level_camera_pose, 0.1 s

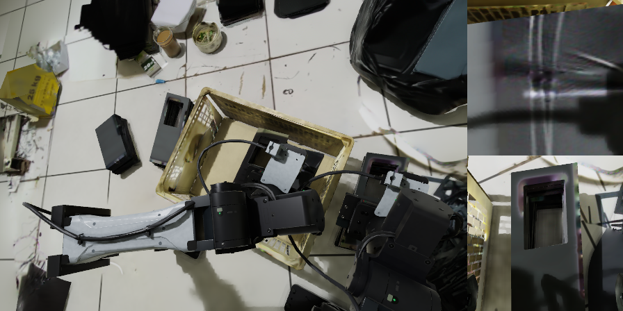R 120 574 25, 17 87 45, 94 0 -35, 97. L -58 549 82, 20 87 46, 90 2 -43, 81. Camera 756, -28 93 25, 96 29 0
R530643256517587545594500465097 L486637270520587546590502457081

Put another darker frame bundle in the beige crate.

R529648255517588545593500464098 L484646269520587545590502457039
